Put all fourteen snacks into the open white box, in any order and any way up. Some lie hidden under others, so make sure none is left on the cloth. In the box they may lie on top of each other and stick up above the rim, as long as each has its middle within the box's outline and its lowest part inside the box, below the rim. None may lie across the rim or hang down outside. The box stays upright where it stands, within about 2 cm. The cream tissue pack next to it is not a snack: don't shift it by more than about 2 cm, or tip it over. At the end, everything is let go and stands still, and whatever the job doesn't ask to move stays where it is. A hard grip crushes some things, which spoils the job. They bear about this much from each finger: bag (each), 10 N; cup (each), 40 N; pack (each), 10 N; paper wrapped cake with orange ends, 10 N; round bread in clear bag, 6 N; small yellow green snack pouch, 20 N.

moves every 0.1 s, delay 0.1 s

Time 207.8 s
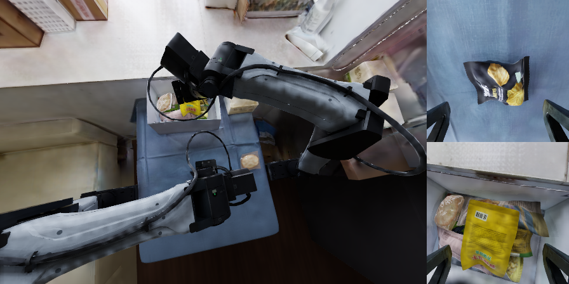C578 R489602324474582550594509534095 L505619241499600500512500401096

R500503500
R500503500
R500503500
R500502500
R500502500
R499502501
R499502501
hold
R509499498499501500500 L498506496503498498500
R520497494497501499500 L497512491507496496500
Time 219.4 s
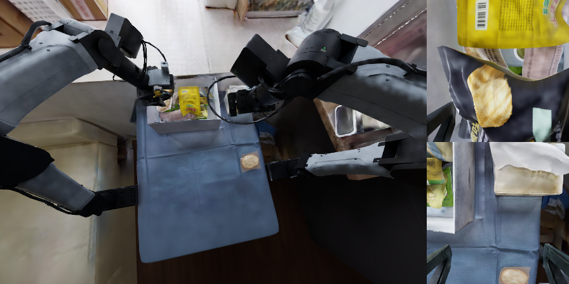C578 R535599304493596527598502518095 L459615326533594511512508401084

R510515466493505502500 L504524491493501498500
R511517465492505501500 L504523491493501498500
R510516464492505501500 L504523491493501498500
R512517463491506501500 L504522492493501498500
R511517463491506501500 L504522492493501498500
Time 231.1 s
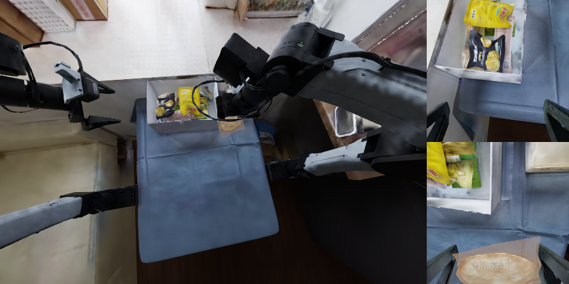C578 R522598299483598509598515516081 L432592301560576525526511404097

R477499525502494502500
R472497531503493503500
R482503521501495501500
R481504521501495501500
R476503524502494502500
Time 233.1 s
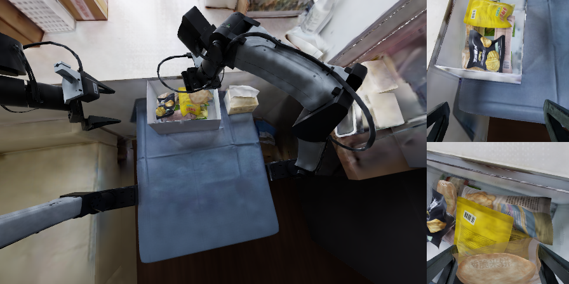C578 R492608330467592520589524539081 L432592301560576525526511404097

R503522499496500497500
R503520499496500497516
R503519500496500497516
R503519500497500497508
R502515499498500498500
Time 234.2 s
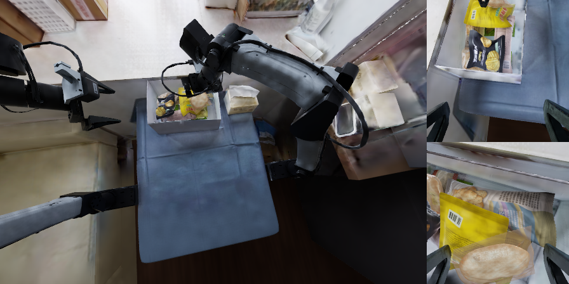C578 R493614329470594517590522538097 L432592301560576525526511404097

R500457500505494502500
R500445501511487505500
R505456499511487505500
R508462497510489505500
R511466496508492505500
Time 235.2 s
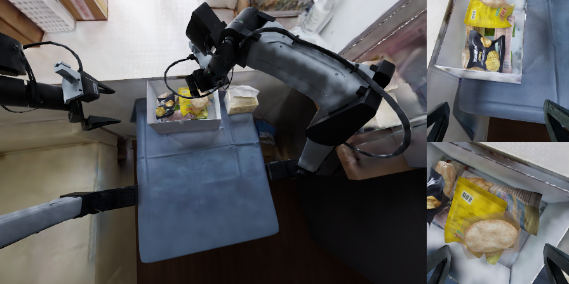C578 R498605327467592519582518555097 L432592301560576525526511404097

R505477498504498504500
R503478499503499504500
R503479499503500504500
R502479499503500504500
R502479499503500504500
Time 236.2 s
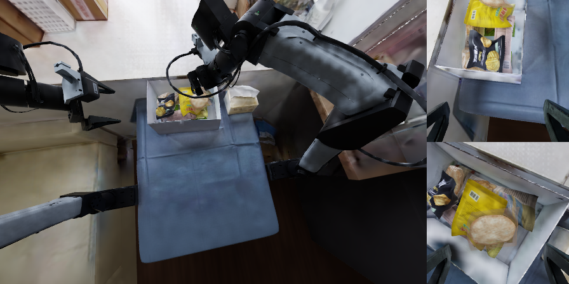C578 R499598326463590522580519557097 L432592301560576525526511404097

R510499495501500501500
R520496490503500503500
R532493484505500505500
R537489482506500507500
R540491481506500507500
R528498487504499504500
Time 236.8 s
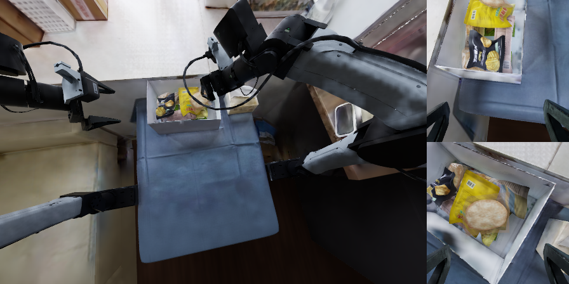C578 R509595321456585528578521558097 L432592301560576525526511404097

R524502487503499503500
R522505487502499503500
R524505486502499503500
R520500489503499504500
R516501491502499503500
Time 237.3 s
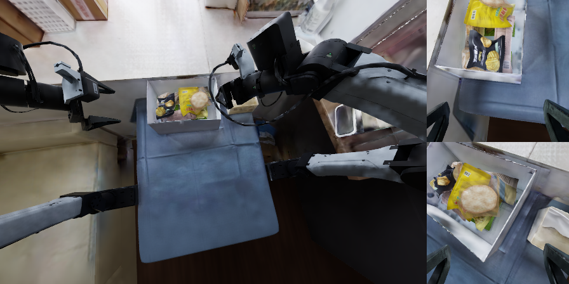C578 R520593316450580534577523560097 L432592301560576525526511404097

R513504492
R510506493500499501500
R508506494
R508506494
R507505495499499501500
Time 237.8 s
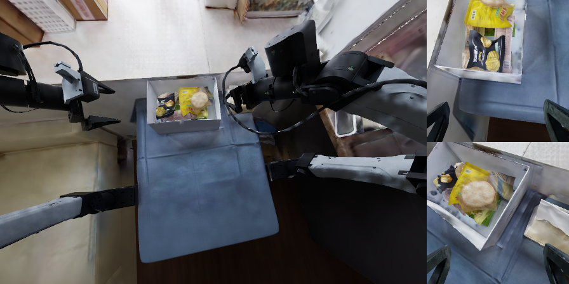C578 R526591313447577536576524561097 L432592301560576525526511404097

R507505495
R505506496
R502506497
R501507498
R500508499
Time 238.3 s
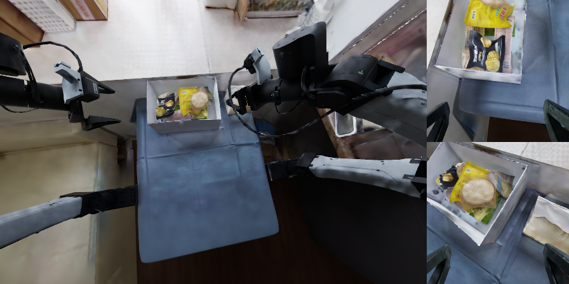C578 R528590312446576536575525561097 L432592301560576525526511404097

R500508499
R500508499
R500506499
R500504500
R499503500
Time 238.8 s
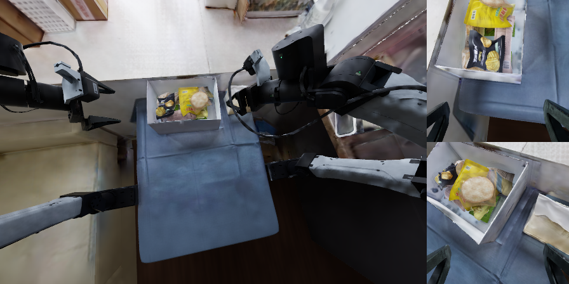C578 R528592312446577535575525561097 L432592301560576525526511404097

R499503500
R500503500
R500503500
R500502500
hold
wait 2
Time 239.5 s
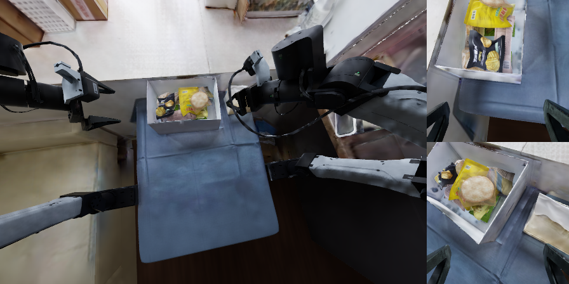C578 R528592312446577535575525561097 L432592301560576525526511404097

hold
hold
hold
hold
hold
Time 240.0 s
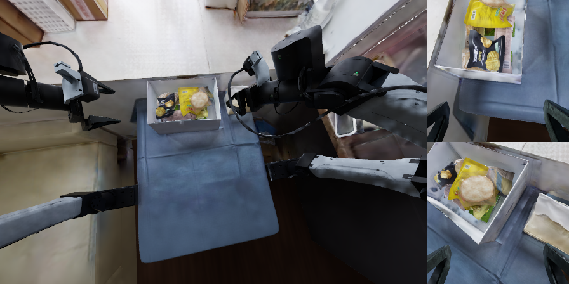C578 R528592312446577535575525561097 L432592301560576525526511404097

hold
hold
hold
hold
hold
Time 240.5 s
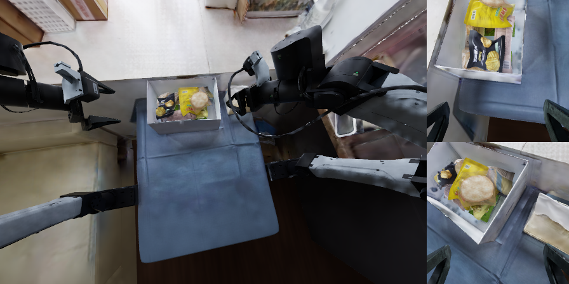C578 R528592312446577535575525561097 L432592301560576525526511404097

done
